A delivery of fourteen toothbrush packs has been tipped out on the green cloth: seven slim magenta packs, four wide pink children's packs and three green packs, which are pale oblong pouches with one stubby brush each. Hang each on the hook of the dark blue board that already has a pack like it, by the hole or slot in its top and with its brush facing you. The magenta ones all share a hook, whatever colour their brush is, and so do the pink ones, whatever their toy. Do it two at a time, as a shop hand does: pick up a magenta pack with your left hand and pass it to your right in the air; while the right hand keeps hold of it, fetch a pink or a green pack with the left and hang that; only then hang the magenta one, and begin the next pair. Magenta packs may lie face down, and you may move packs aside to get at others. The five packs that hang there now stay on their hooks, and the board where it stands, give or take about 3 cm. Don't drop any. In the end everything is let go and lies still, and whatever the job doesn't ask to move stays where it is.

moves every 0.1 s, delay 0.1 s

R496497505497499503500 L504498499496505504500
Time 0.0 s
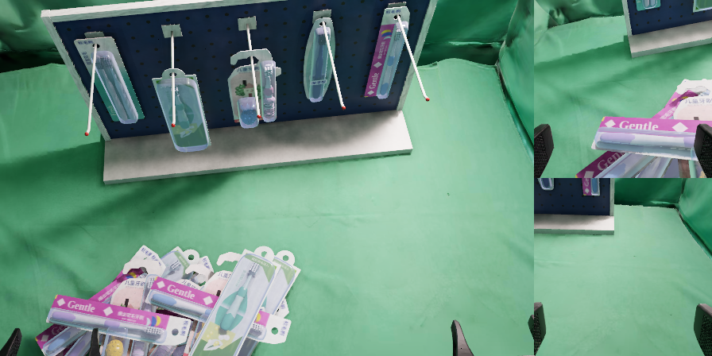C561 R575691300496532595600496506100 L421694297491530595599516504100

R491495509494498506500 L508495499492509509500
R484489519490497511489 L514490498487516515490
R477482527489496515489 L518487498484521519490
R470479537487497518485 L521487497482524519488
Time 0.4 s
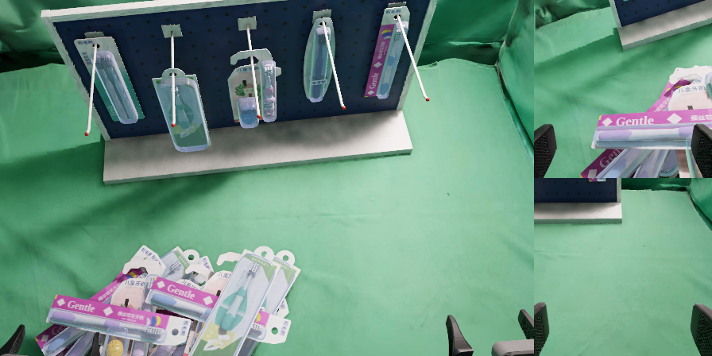C561 R571691304490543590599505509090 L423692297499541591595529488091

R465479544486498519490 L521488497481525520492
R458480552484500520487 L520488496481526519493
R454481556483502520491 L520488496481527519500
R450483559483504519495 L519489496481528518500
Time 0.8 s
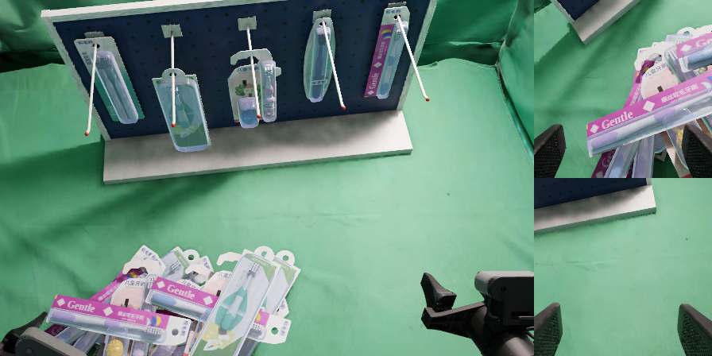C561 R558685319477557579595529507073 L430688296512561578578543455081

R449486560484505518500 L517489496481529517500
R451490555484506516500 L516490496482529515500
R453494551485507514500 L515490496484528512500
R460495541488507512500 L513492497487523509500
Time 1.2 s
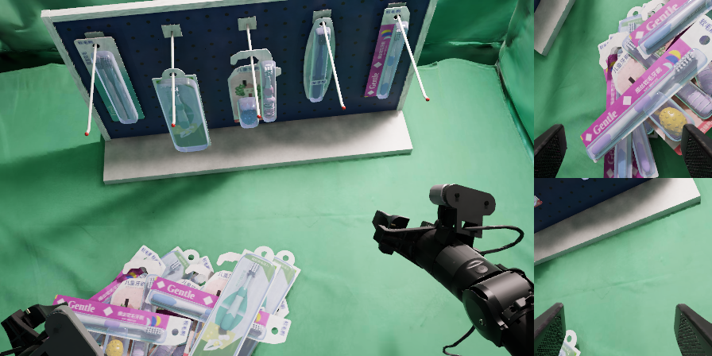C561 R541681338470566569588546494073 L434684295520579558551542425081

R467497534490506510500 L510494497489519507500
R478499523493504506500 L507496498492513505500
R485500516495502503500 L505497498494509503500
R491500508496501502500 L504498499496505501500
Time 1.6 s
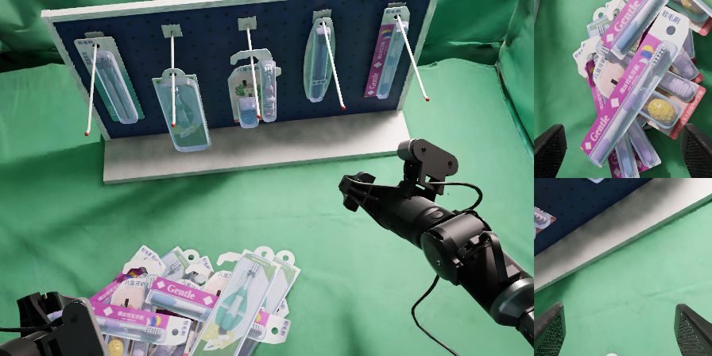C561 R532680348468569565584553485073 L436683294522585547535538414081

R495500504 L504498500497504500500
R497500501 L504498500
L503499500
L503499500
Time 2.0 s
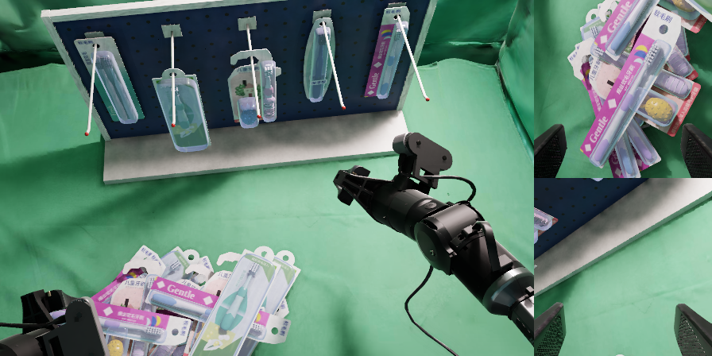C561 R531680348468570564583554483073 L436682294523586545532537413081

L503499500
L502499500
hold
hold
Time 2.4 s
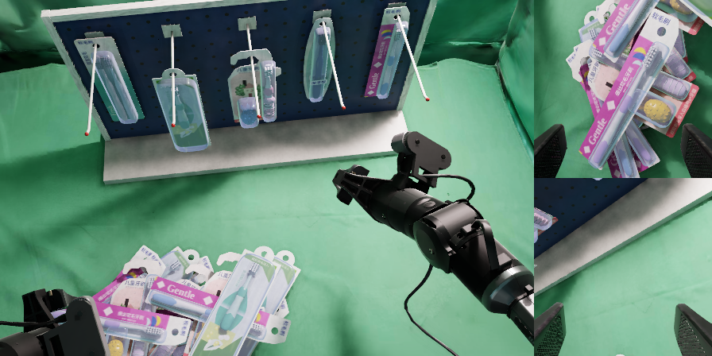C561 R531680348468570563583553483073 L437682294524587544532536412081

hold
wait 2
L493507507496504505494
L486515513492508509494
L474526522488515514487
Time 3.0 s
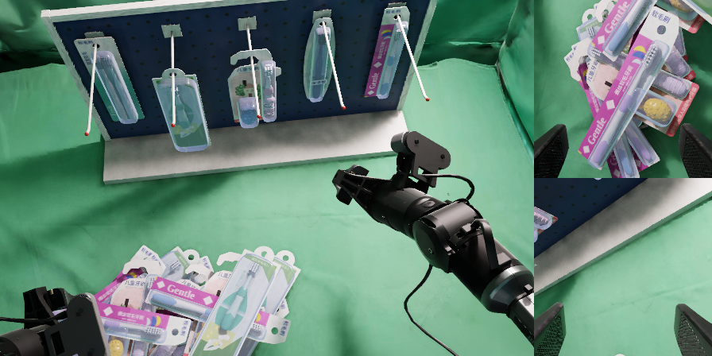C561 R531680348468570563583553483073 L435684296522589539529533410076

L465532527485520517489
L460536529483524517494
L457536530484526516500
L462533526486524512500
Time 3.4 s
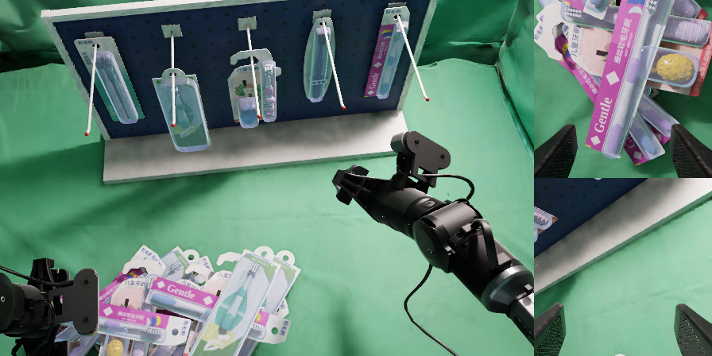C561 R531680348468570563583553483073 L423696304513598513502513401065

L469530521488521510500
L480525513493515507500
L488523507497509505500
L494519504500505503500
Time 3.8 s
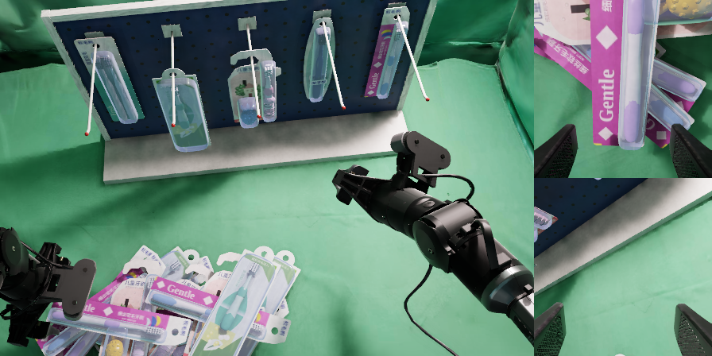C561 R531680348468570563583553483073 L416705309507600500483501401065

L497518501
L498513499
L498509498
L498505497
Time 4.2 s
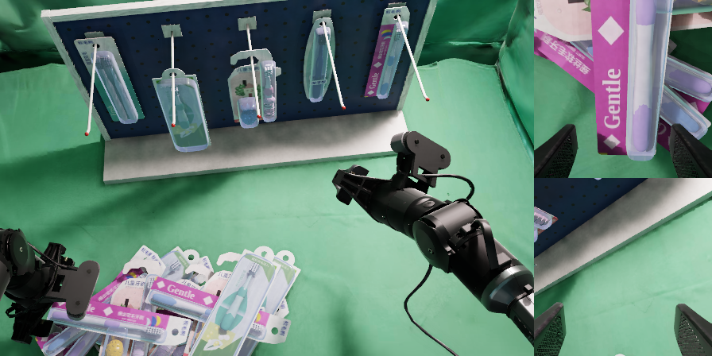C561 R531680348468570563583553483073 L415709311507600501482502402065

L498504497
L498504496
L498504496
L498503497
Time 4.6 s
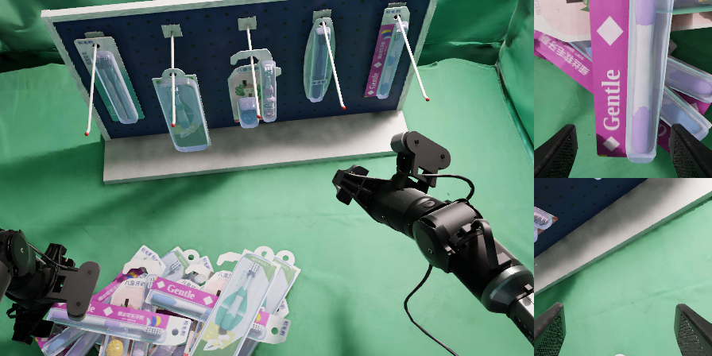C561 R531680348468570563583553483073 L415709310506600500482501402065

L499501499
hold
hold
hold
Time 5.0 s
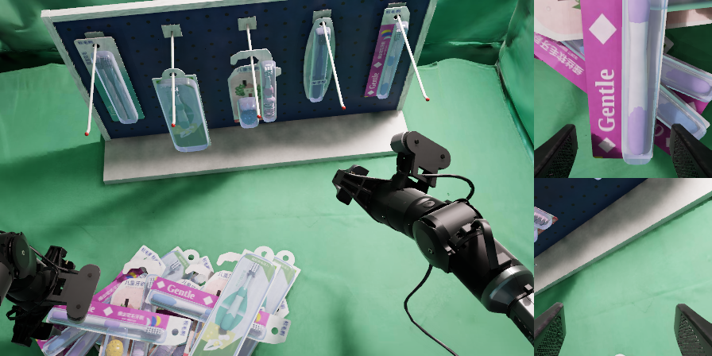C561 R531680348468570563583553483073 L415710310506600500481501402065

L500500500500500500464
L500500500500500500464
L500500500500500500479
L500499500500500500490
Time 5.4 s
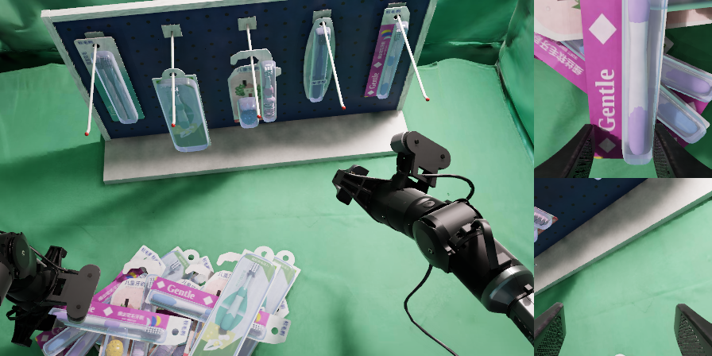C561 R531680348468570563583553483073 L415710310506600500481501402040

L500500500500500500490
L500500500500500500490
R493500499498502501500 L501488501
R485500499495503501500 L501477501
R476500497491507503500 L510469508503490498490
R472500496489509503500 L519466513506482496490
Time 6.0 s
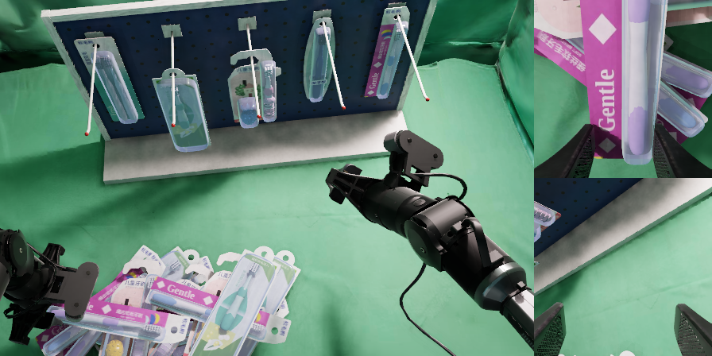C561 R526680348468573561582554479073 L415705311505600501483502402040

R466500494488513503500 L538472521510473496490
R462500493487515502500 L554477528513468497490
R461501492488518502500 L564483531516467498490
R462501492489519502500 L564486535519467499490
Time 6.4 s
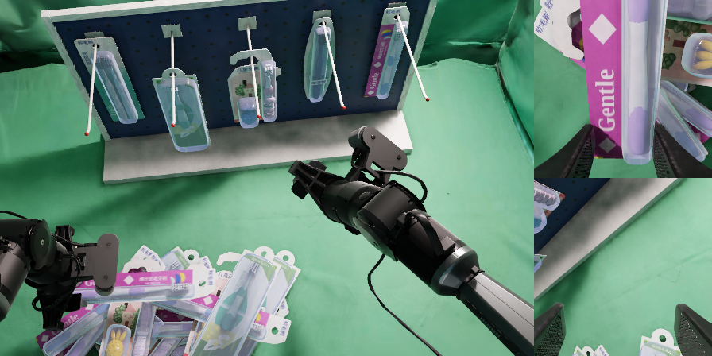C561 R512680346474580554575552460073 L430699317504599514513513402040

R466503493490520501500 L564491534520469499490
R470504494492519501500 L564495532520471498490
R478505496493517500500 L559499527520474498490
R484506498495516499500 L555501523519476498490
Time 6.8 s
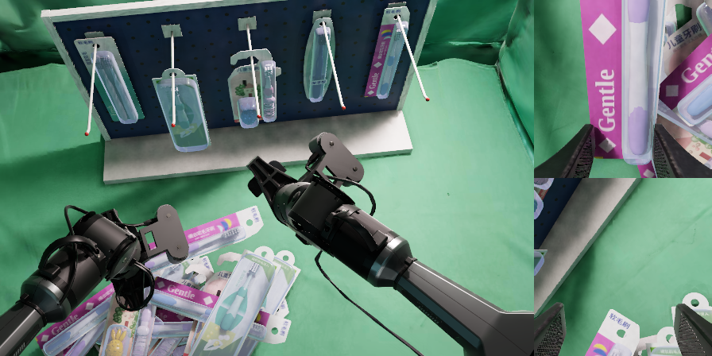C561 R499681343483585550565548441073 L450698327494594533541533415040

R492508502496512499500 L545504516517481498490
R498510505498508499500 L538505510514484498490
R501509506499504499500 L527504507511489498490
R502508505 L520502505508492498490
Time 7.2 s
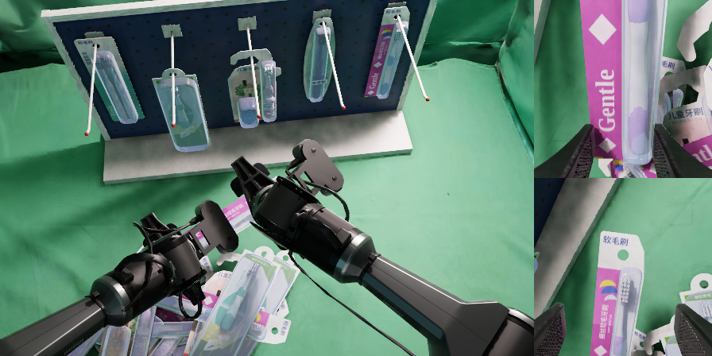C561 R496684343488587548560545434073 L462702330486588545554545429040

R503504505 L512499504505496498490
R503501504 L508497504503498498490
R504499504 L505496503502499498490
R504499504 L505496503
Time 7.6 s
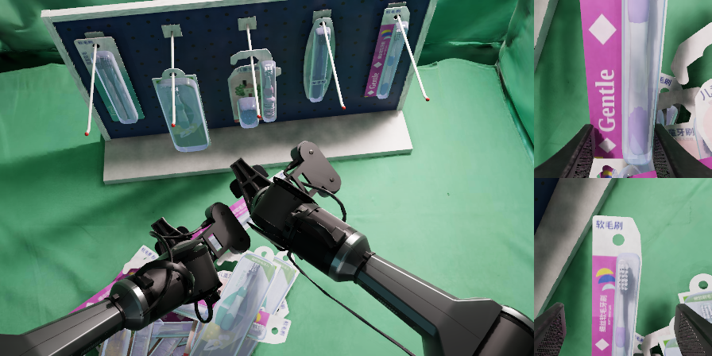C561 R496685343488587548560544433073 L464702330485587548556547432040

R503499504 L505496503
R503499504 L505496503
R503499504 L504497503
R502499503 L503498502
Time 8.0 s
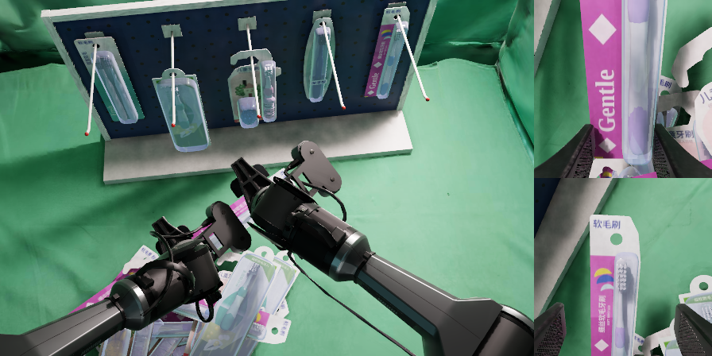C561 R496685344489587548559545433073 L465702331485586548557547433040

R501499502 L502499501
hold
hold
hold
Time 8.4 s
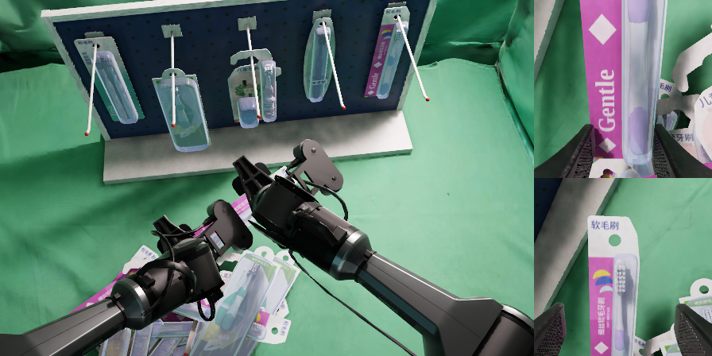C561 R496685344489587549559545433073 L465702331486586549557547433040

hold
R497509509499501501500
R495519517498501502500
R494524519
R494525515
R494520510
